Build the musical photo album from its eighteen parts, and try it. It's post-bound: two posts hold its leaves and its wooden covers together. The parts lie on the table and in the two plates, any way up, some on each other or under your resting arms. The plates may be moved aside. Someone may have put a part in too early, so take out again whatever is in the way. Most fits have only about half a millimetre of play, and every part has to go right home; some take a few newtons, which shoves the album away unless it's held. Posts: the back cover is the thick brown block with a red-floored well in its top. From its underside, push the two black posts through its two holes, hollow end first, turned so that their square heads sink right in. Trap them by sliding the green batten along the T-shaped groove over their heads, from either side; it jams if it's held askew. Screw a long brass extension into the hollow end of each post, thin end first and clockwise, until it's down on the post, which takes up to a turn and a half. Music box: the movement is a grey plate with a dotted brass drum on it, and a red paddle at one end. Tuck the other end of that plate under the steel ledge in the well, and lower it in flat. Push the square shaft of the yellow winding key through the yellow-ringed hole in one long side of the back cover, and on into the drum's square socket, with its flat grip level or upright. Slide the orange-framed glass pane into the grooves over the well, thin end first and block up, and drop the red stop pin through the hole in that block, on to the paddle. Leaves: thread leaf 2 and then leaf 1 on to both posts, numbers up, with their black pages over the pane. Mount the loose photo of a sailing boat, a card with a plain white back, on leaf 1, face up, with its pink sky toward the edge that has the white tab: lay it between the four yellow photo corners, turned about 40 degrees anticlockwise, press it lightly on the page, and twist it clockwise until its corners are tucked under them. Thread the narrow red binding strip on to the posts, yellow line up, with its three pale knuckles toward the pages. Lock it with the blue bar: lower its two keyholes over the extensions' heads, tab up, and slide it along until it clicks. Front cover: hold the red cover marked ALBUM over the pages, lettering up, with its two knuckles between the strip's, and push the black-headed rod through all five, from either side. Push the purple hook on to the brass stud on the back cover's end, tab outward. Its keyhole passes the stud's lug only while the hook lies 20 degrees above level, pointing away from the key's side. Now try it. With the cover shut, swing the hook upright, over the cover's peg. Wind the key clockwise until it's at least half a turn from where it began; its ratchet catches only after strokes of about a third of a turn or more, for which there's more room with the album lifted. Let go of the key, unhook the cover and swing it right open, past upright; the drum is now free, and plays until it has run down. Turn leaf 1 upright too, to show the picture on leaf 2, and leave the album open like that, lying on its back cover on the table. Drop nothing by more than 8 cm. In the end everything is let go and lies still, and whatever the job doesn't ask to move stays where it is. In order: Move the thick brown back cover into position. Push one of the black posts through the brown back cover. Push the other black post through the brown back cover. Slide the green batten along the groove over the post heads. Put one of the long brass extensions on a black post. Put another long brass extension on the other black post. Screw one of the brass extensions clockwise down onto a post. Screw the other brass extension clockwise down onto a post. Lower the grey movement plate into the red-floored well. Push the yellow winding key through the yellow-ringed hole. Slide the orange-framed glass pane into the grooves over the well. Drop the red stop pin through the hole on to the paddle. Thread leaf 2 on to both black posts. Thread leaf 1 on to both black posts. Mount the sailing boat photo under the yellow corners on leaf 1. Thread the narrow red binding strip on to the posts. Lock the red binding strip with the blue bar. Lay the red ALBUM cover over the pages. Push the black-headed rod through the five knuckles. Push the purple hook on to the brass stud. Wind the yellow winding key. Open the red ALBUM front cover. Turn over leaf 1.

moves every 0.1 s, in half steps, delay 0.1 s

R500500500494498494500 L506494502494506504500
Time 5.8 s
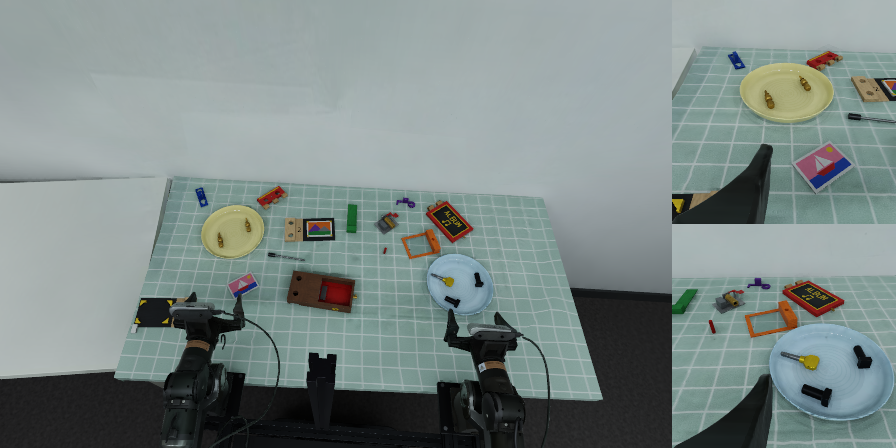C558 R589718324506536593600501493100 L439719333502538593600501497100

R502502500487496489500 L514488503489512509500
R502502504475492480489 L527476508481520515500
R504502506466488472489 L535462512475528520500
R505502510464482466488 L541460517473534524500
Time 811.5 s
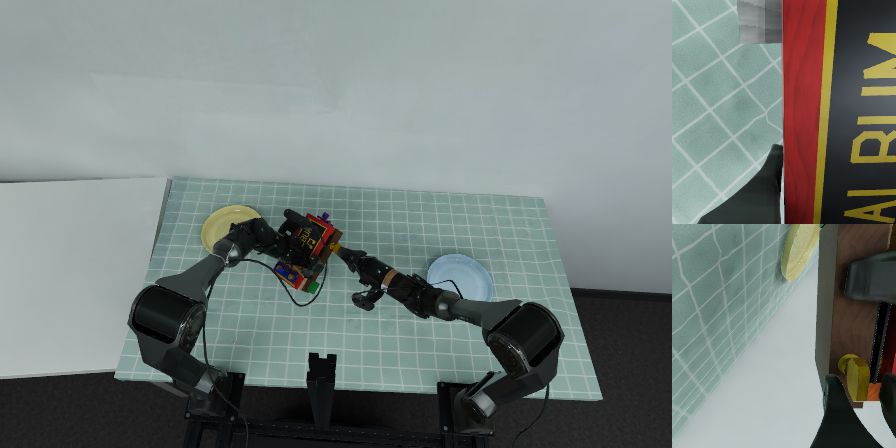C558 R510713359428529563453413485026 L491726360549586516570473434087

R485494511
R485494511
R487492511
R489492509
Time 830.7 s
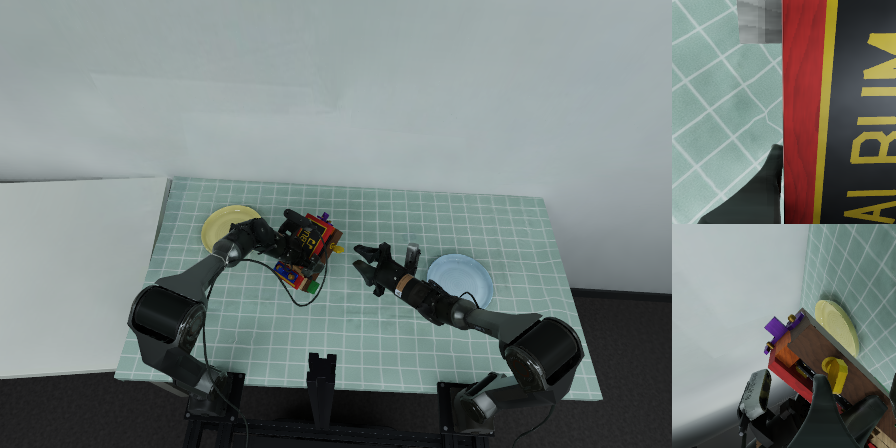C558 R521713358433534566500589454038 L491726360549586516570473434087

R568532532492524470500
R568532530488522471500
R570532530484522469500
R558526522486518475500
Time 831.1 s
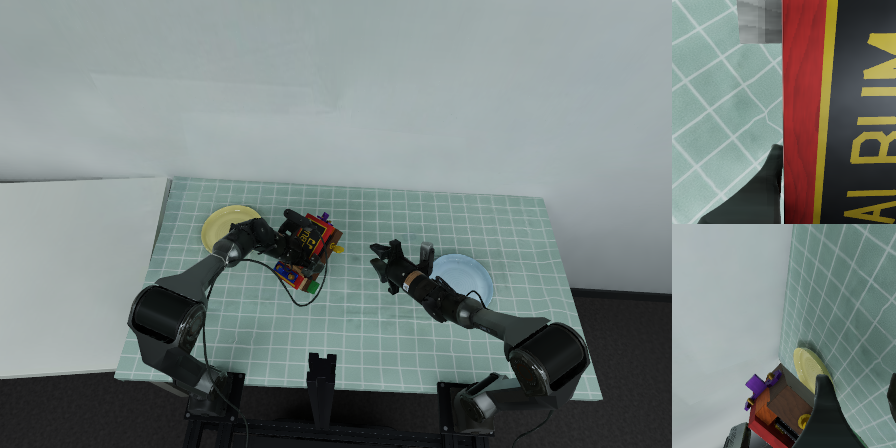C558 R533719362449548571508585449036 L491726360549586516570473434087

R561532514478518473492 L505510490496506506490
R567540510472518472492 L511522481493512512490
R570548504464516472492 L518538467488520525490
R566552494458512473500 L525550456484526533490
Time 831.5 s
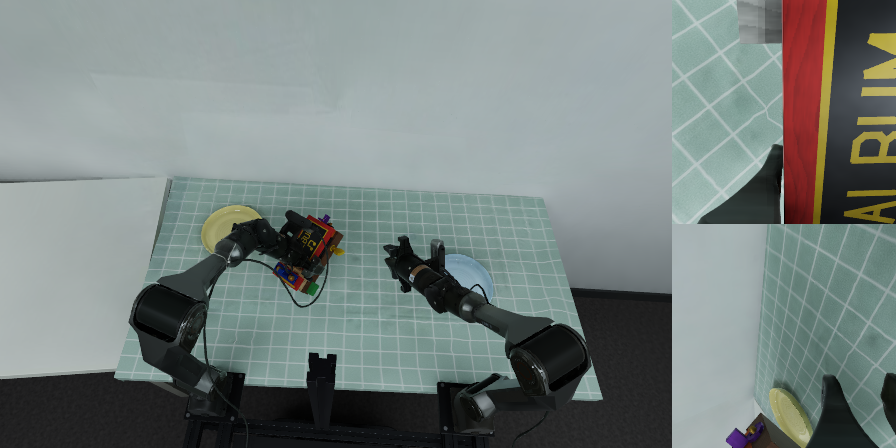C558 R545725365466564569513576436026 L492729358544589512569475432087

R551552485453504479494 L523554452484528539490
R541554477447500481495 L517556453487528541490
R520550469443494492493 L509552459491526543490
R506544466444488498495 L506548466495526544490
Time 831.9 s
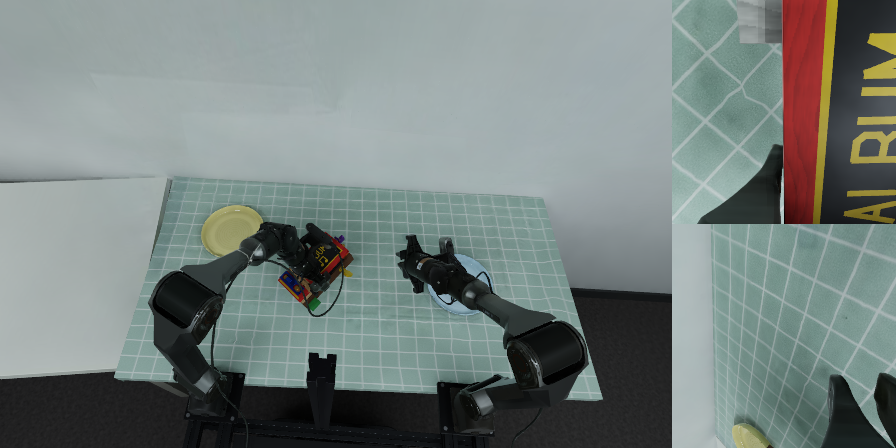C558 R551731363474580554518559421019 L495736351528596500563482424087

R490534467446482505494 L502538474498522540490
R478526467449478513500 L499530482500518534490
R466514472453476521495 L497522488502512526490
R460506476458472527500 L496516492501510522490
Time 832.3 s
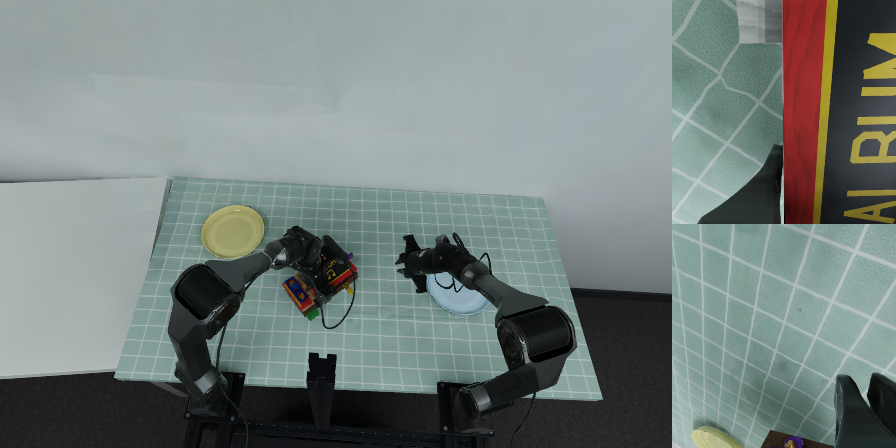C558 R550736359468590529523537410011 L497742347509600497556492418087

R457498483464472530500 L494512494501508518490
R457492489470474532500 L494508494501506514490
R465490490476478526500 L494506496501506512490
R472488494481482523500 L494504496501504510490
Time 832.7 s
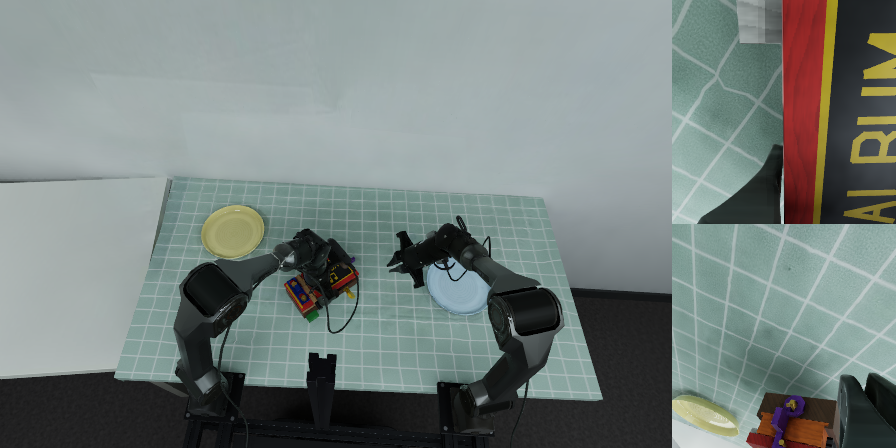C558 R544736359453588509529525408008 L497744347503600498554497416087

R476488494485484521500 L494504496500504508490
R478490495487486519500 L492504497500504508490
R480490495489486519500 L492504497500506508490
R482490497491488517500 L492506497500506508490
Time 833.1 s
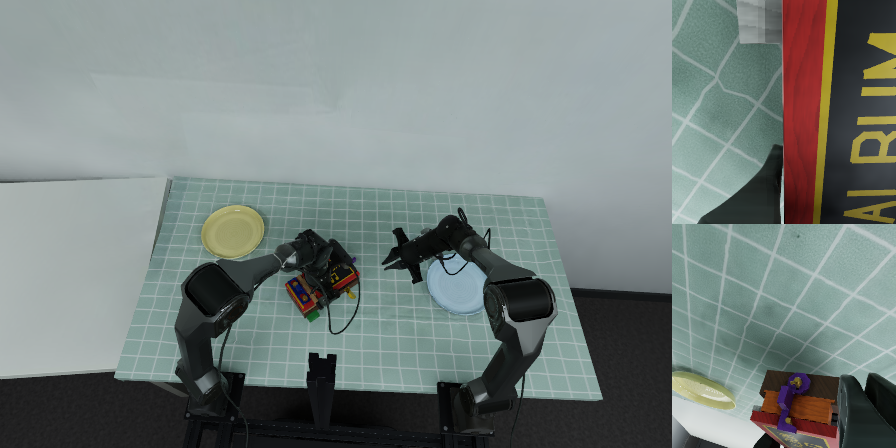C558 R541734359444583500533523408008 L497744347502600499554498416087

R486490495491488515492 L492506497500504508490
R488490495493490512492 L492504497499504508490
R490492495493492510500 L492504495499504508490
R492492495495494508500 L492504497498504506490
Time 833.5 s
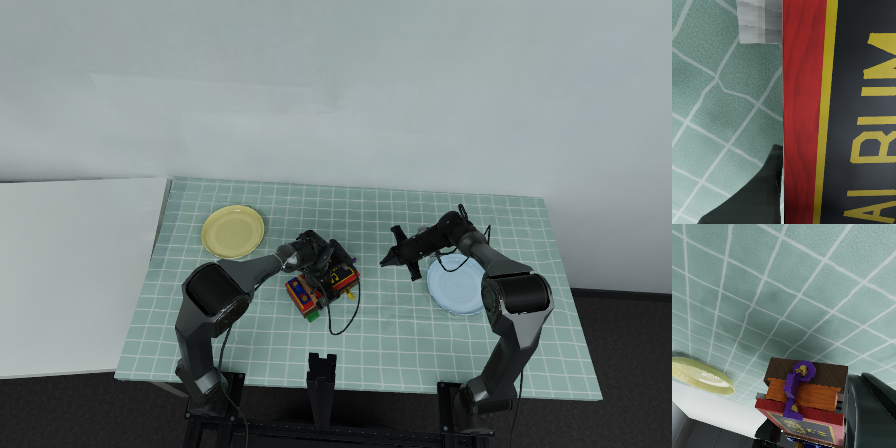C558 R539734360440580497535523409000 L497744347501600499554499416087

R494494492495494508500 L492502497500504506490
R494494492494494506500 L492502497500504506490
R494494492494494506500 L492502497500504506490
R496496492494496504500 L492504495498504506490
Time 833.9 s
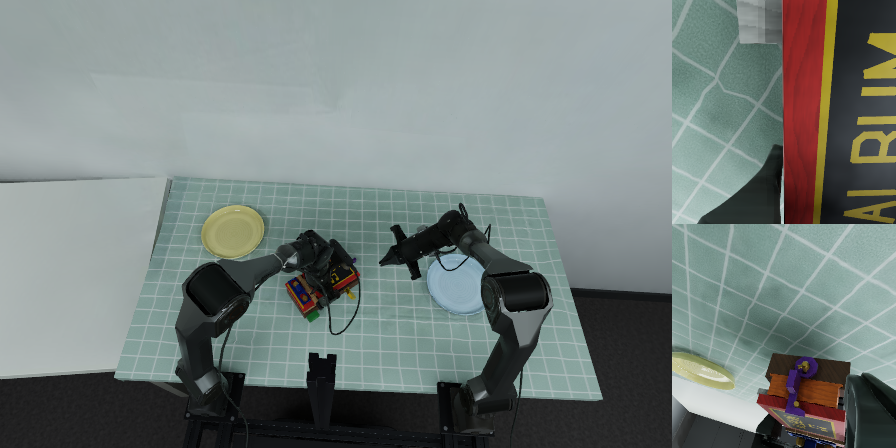C558 R539733360438578496536523410000 L497744347501600499554499416087

R495496490494496504500 L492504495498504506490
R495496490494496504500 L490502495499504508490
R496496492494496504500 L490502497499504508490
R495496490494496504500 L490502497500504506490
R495496490494496504500 L492504497500504506490
R495496490494496504500 L492504497500504506490
R496496492494496504500 L490504495498504506490
R496496492494496504500 L490504495498504506490
R498496494 L490504495499504508490
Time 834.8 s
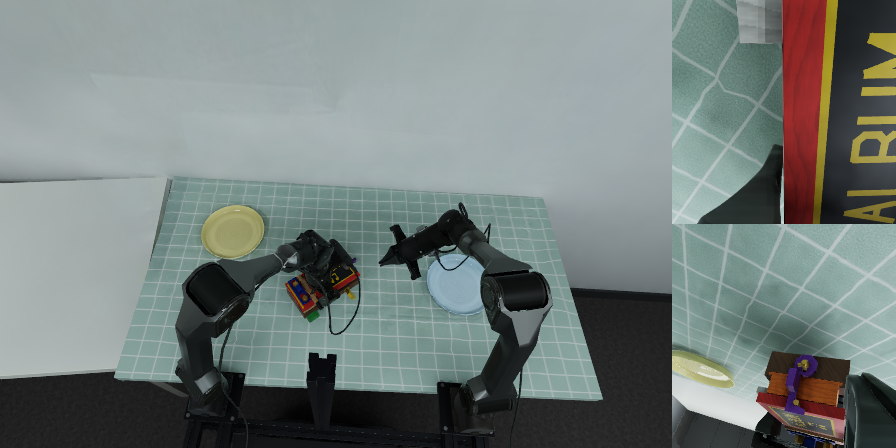C558 R539733360438578494536522410000 L497744347501600499554499416087

R498496494 L490504495499504508490
R498496494 L490504495499504508490
R498498494 L492502497500504506490
R498498494 L492502497500504506490
R498498494 L492502497500504506490
R498498494 L492504495498504506490
R498498494 L492504495498504506490
R498498496 L492504495498504506490
L490502497500504506490
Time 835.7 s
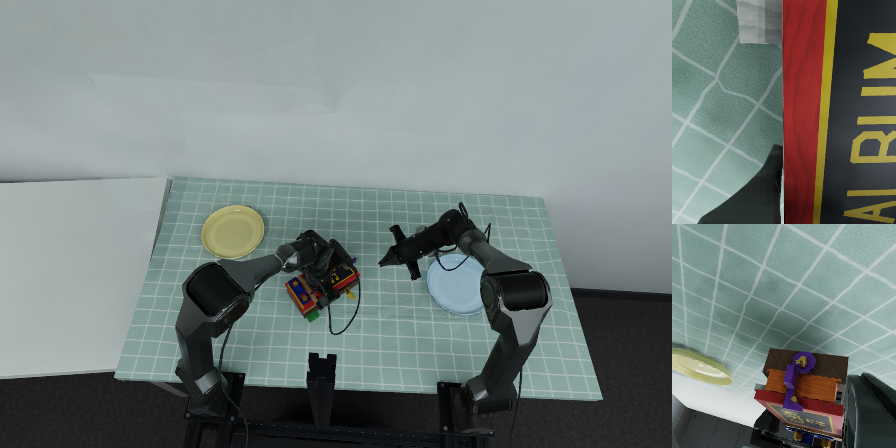C558 R538733359437577493537522410000 L497744347501600499554499416087

L490502495500504506490
L492502497498504506490
L492502495498502506490
L494502494498502506490
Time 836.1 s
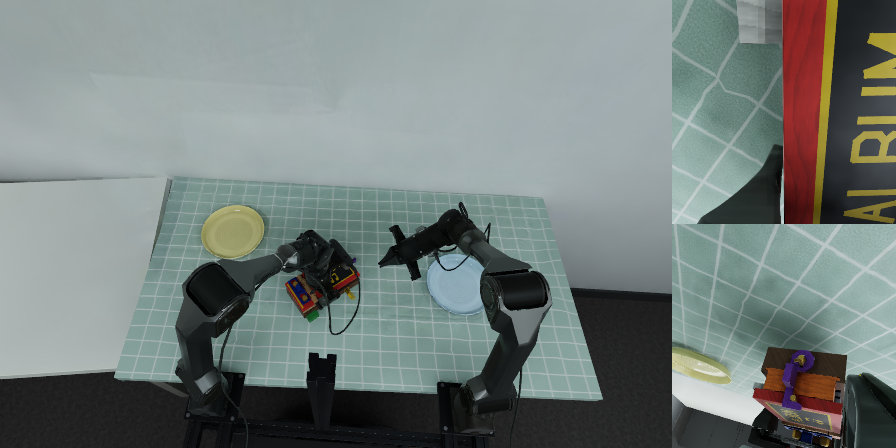C558 R538733359437577492537522410000 L497744347501600499553499415087

L494502496
L494502498
L496502498
L496502498
L496502498
L496502498
L496502500
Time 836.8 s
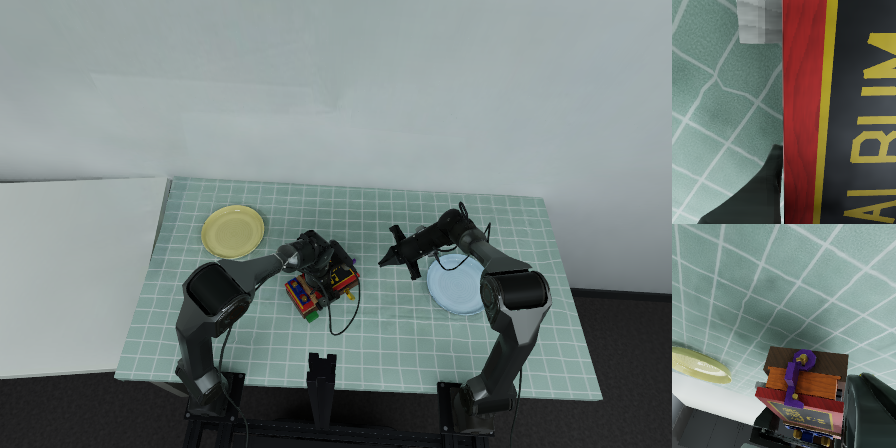C558 R538733359437577492537522410000 L497744347500600499553499415087

L496502500
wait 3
L498514500
L498528500
L500540500
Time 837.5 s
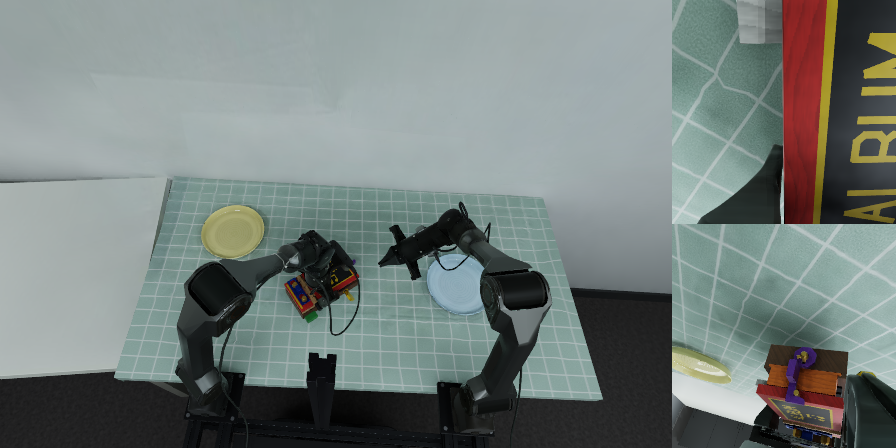C558 R538733359437577492537522410000 L496745347498600498553499415087

L500546500
L498536498
L498532498
L498528498
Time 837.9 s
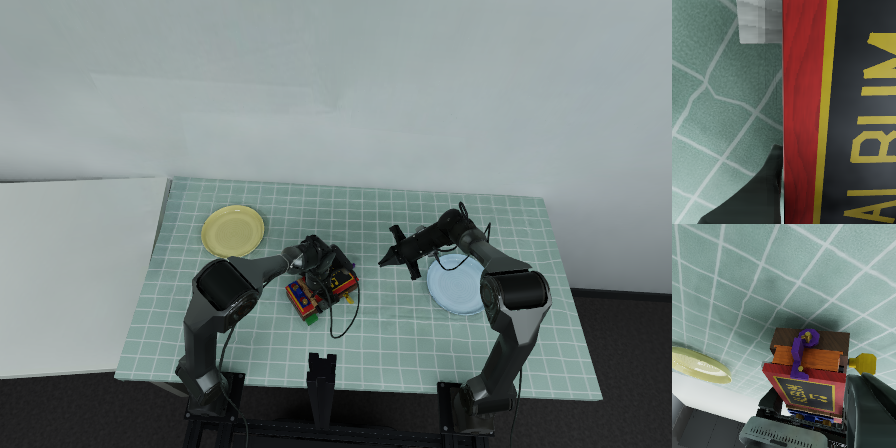C558 R538733359437577492537522410000 L496751347498600498553499415087

L498522498
L496520496
L496520496
L496522496
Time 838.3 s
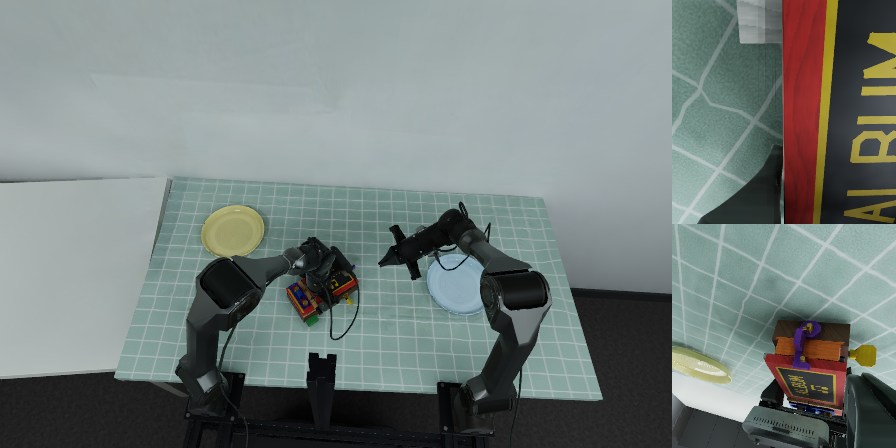C558 R538733359437577492537522410000 L497754347498600498553499415087

L496524496
L496522496
L494522494
L492522493
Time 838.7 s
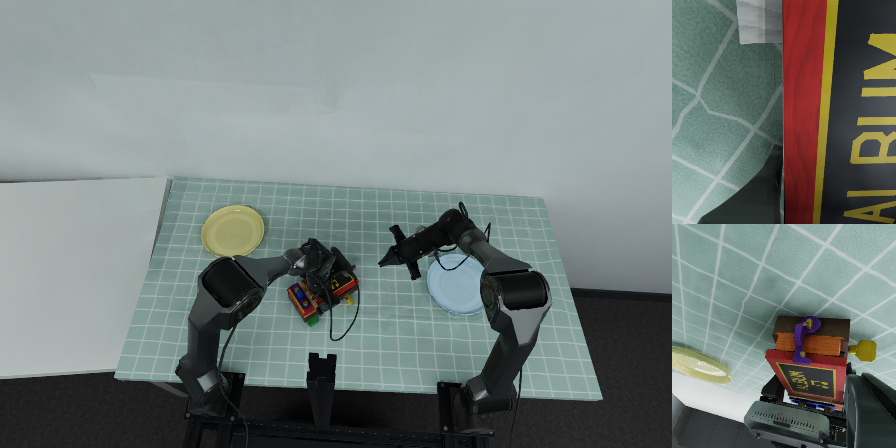C558 R538733359437577492537522410000 L497755348499600499553500415087

L491522491
L491522491
L491522491
L491522491
L491522491
L491522491
L491520491
L491520491
L492518493
L492518493
L491518491
L492518493
L492518493
L491518491
L491518491
L492518493
L492518493498500502514
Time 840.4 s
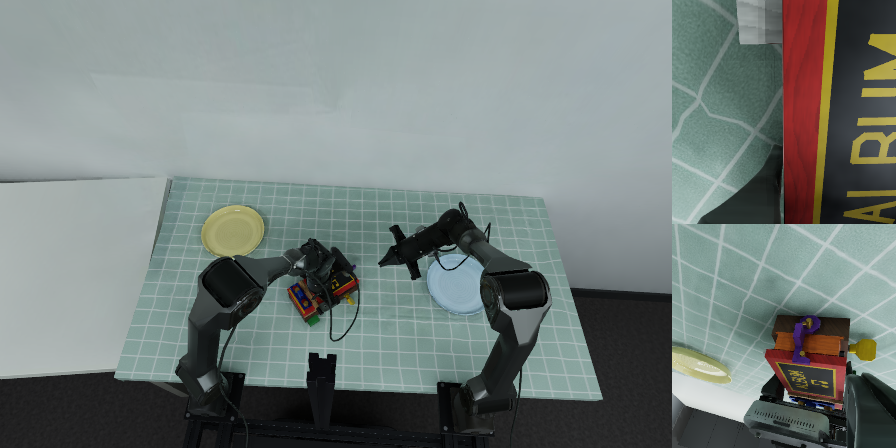C558 R538733359437577492537522410000 L497755348499600500553500415087

L491518491498500502514
L491516491498502502510
L489510491
L489508491496502504500
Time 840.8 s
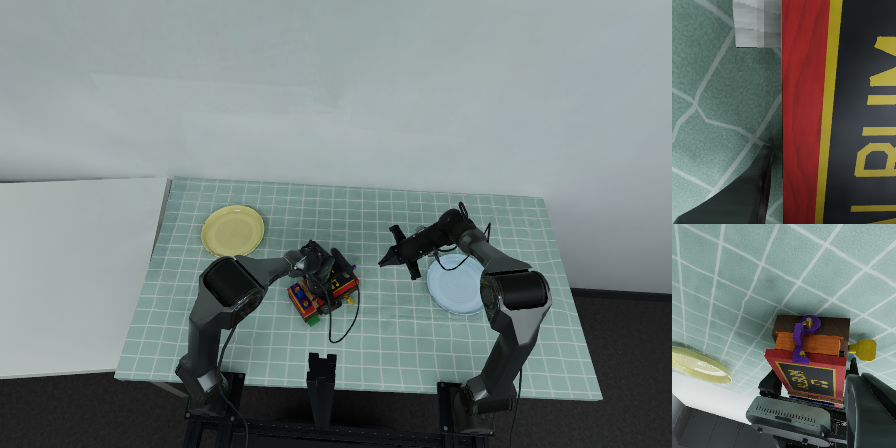C558 R538733359437577492537522410000 L498757348501600501553500415099

L487508489496502504500
L487508489494502504500
L487506489494502504500
L489486491494500506500
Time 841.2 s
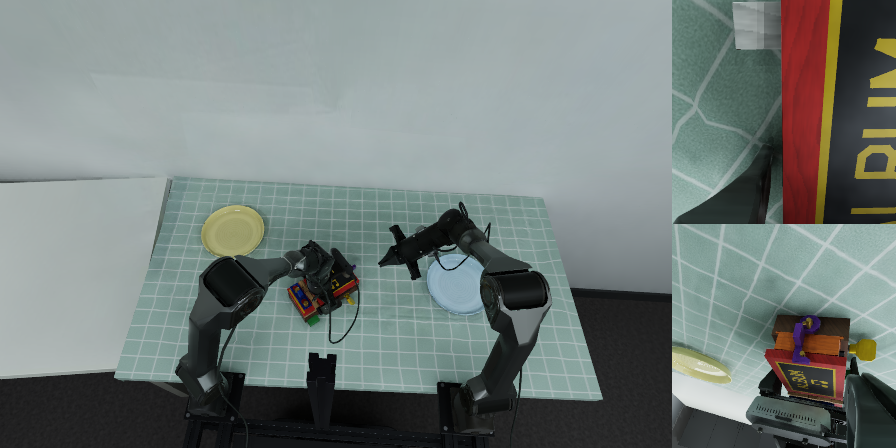C558 R538733359437577492537522410000 L498757348501600501553501415099

L490468493494500506500
L496448498496500502500
L502432504
L519432513505500490500
L531440520511500481500
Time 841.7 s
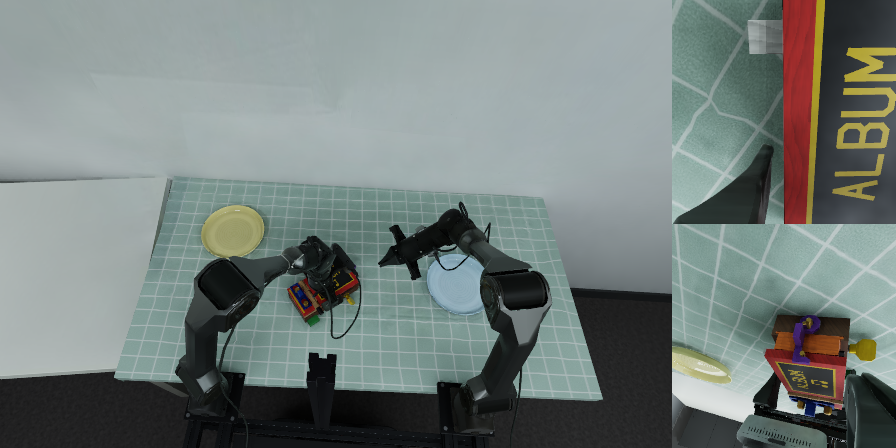C558 R538733359437577492537522410000 L499750349501600501553501415099

L535452522513500477500
L539458522512500475500
L533466520511500479500
L527470516509500483500
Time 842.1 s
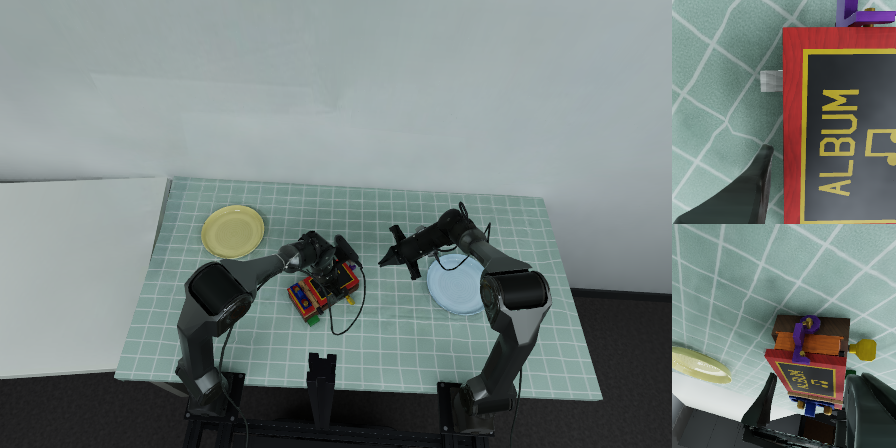C558 R538733359437577492537522410000 L504744352511599508553501415099

L519476511505500488500
L515480509503500490500
L510482507503500492500
L508482505501500492500
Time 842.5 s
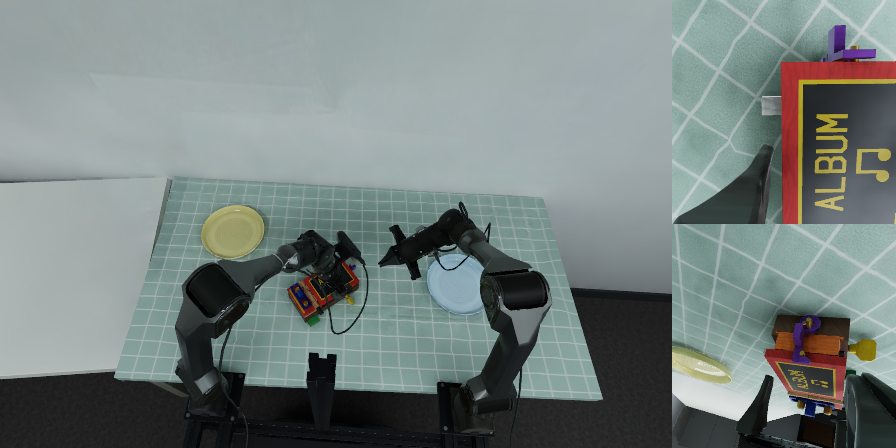C558 R538733359437577492537522410000 L507742354517598512553501415099

L506484504502500494500
L504486504
L502488502
L500488502
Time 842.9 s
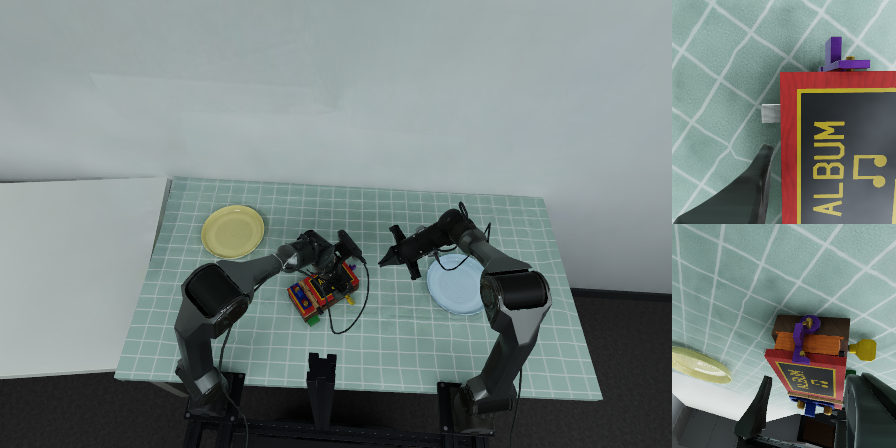C558 R538733359437577492537522410000 L508741355519597513553501415099

L500488502
L500488502
L500488502
L500488502
L500490502
L500494500
hold
L496500498
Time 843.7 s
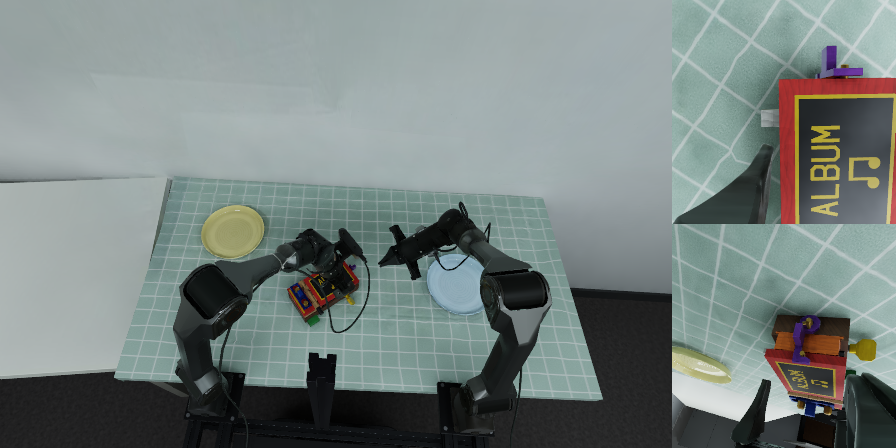C558 R538733359437577492537522410000 L509740355520597513553501415099

L496502498
L496502498
L496502498
L496502498
L496502498
L498502496
L498500498
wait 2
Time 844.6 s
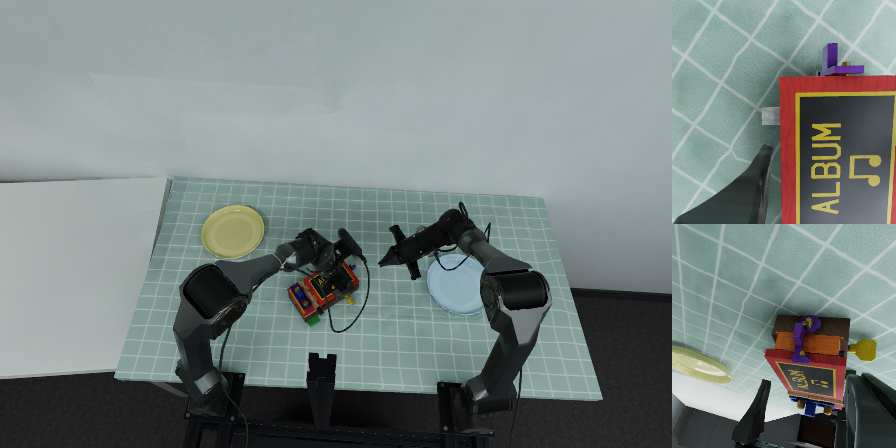C558 R538733359437577492537522410000 L508740355520597513553500415099

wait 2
R488516501502498500500 L502510502500498498500
R474530502502496500500 L504522504
R460546504 L504526506500496498500
R454552505502494498500 L502530504
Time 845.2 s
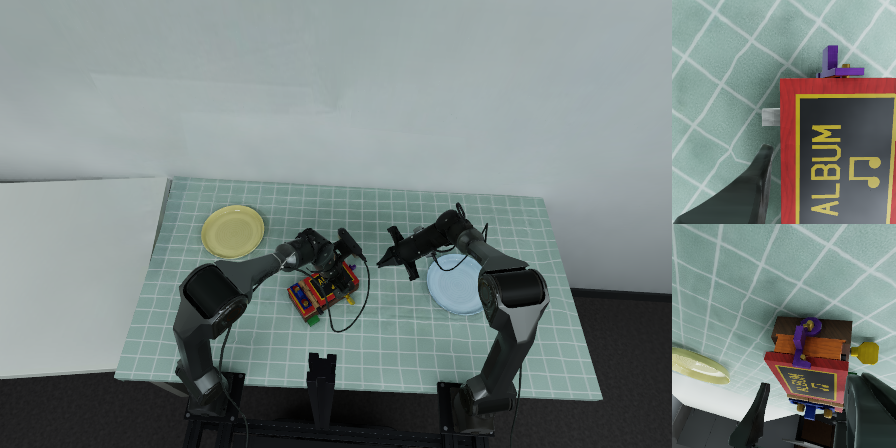C558 R536735359436577492538522410000 L509740355521597513553500415099

R464542504 L500530502
R470534504 L498528500498496500500
R474528506 L498526498
R476524505 L498524498
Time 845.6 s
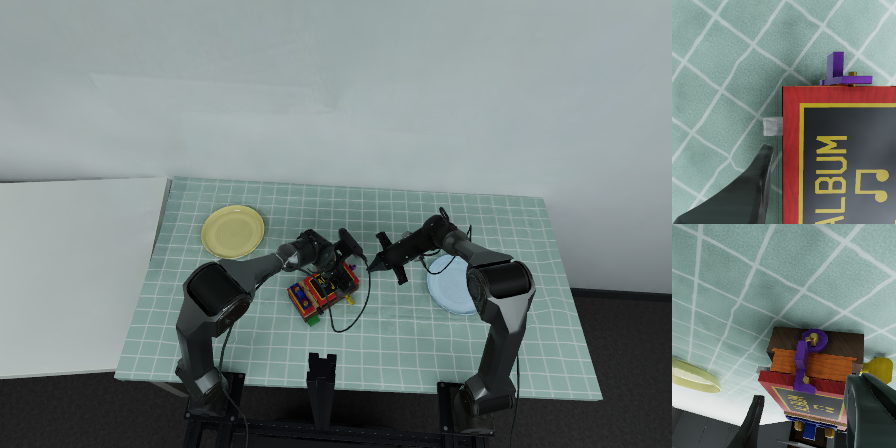C558 R531742359437577489541521411000 L509742356522597514554500416099

R480522503 L498522498
R482520503 L496522496
R486518501 L496522496
R488516501 L496520496
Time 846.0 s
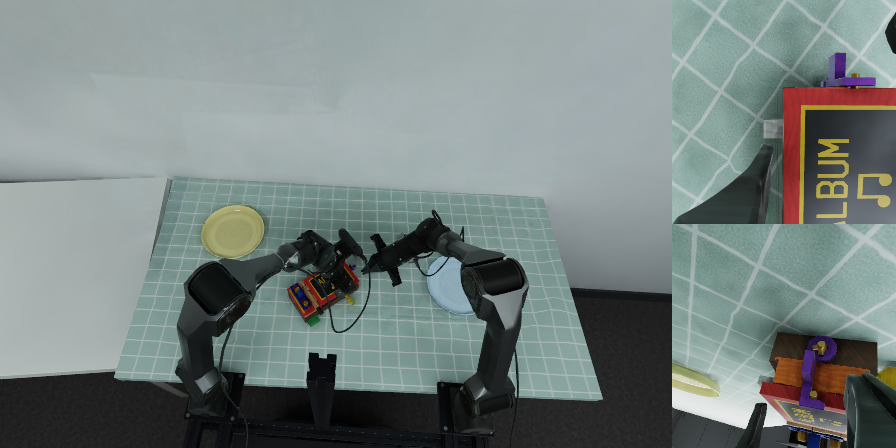C558 R528745359437577490540522411000 L510743356522597514554500416099

R488516499 L496518496
R490514499 L496518496
R492514499 L496518496
R494512498 L496518496
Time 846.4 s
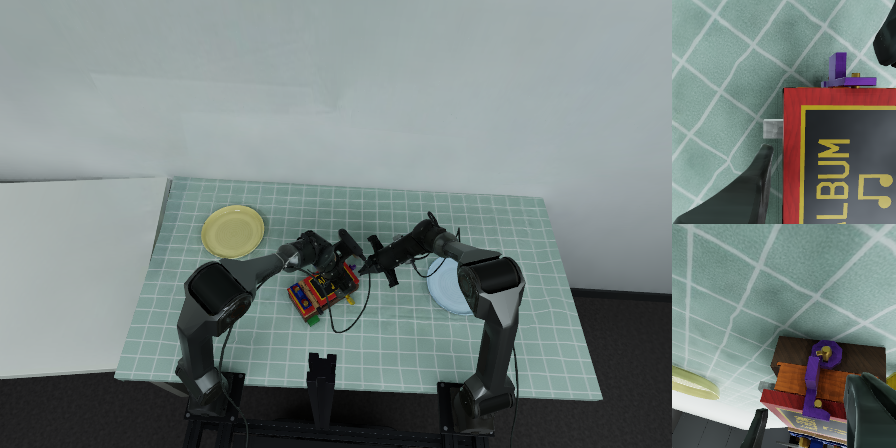C558 R526747360437577490540522411000 L510743356522597514554500416099

R496510498 L496518496
R496508498 L496518496
R498506498 L496514498
R498506498 L498508498
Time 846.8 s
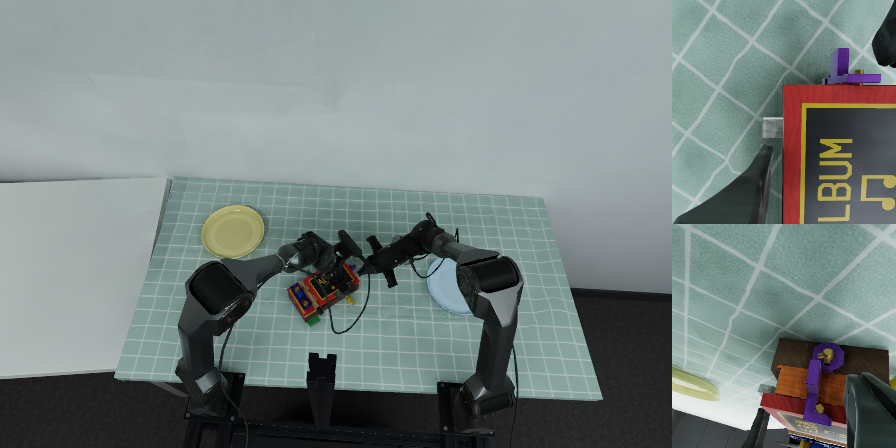C558 R526747360437577490540522411000 L509744356521597513554500416099

R498506498
R498506498
R498506498
R500504498
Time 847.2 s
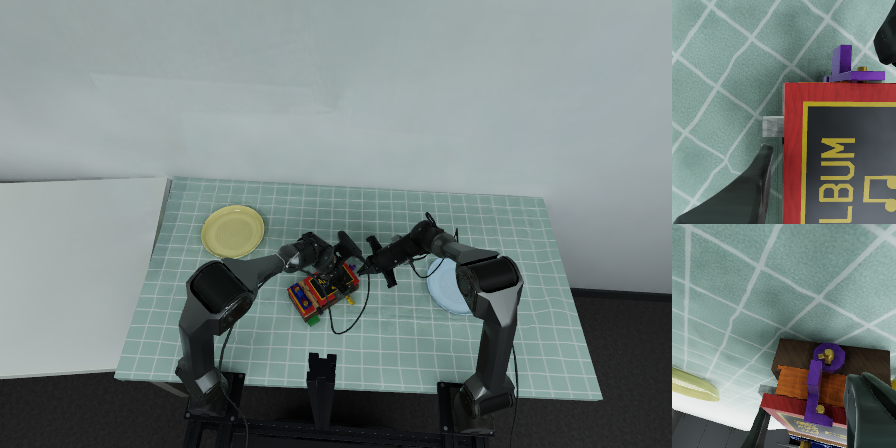C558 R525748360437577491540522411000 L509745356521597513555500416099

R502504496
R502502498
R500502498
hold
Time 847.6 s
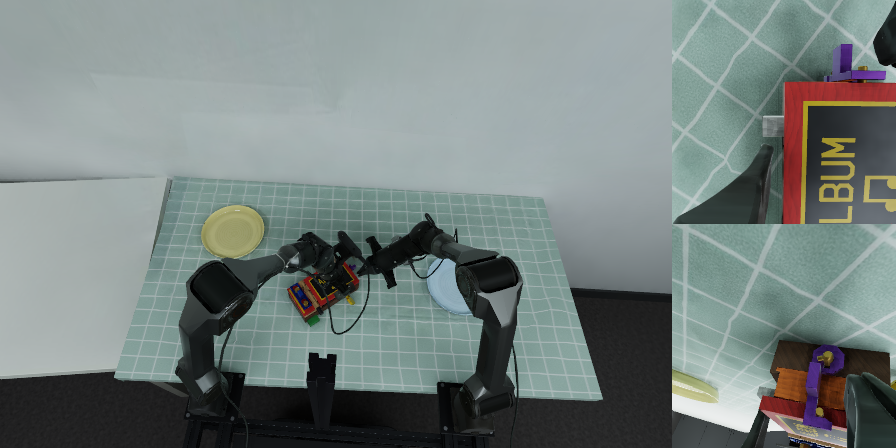C558 R525748360437577491540522411000 L509745356521597513555500416099

hold
L500502500
L502504498498500502500
L502504498
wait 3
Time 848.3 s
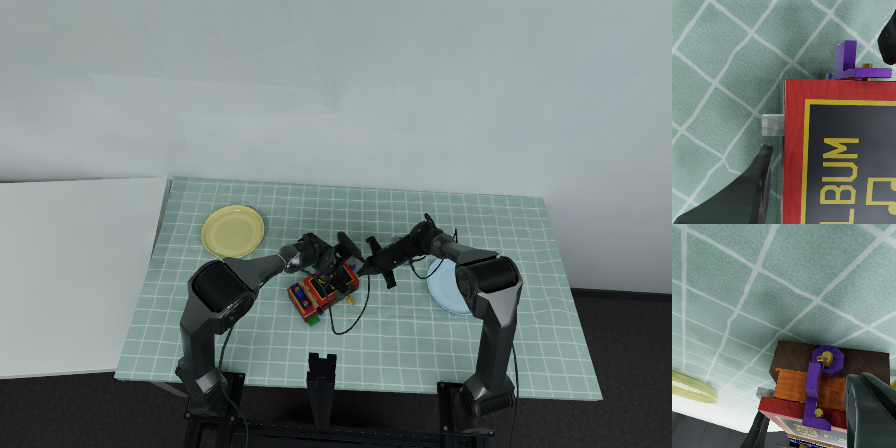C558 R525748359437577491540522411000 L509746356520597513556499417099

hold
hold
hold
hold
hold
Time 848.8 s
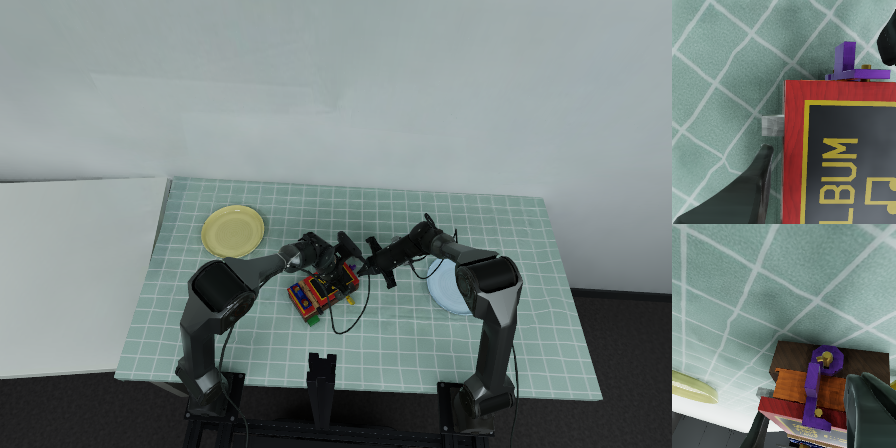C558 R525748359437577491540522411000 L509746356520597512556499417099

L500500500500500500495
L500500500500500500495
L500500500500500500495
L500500500500500500495
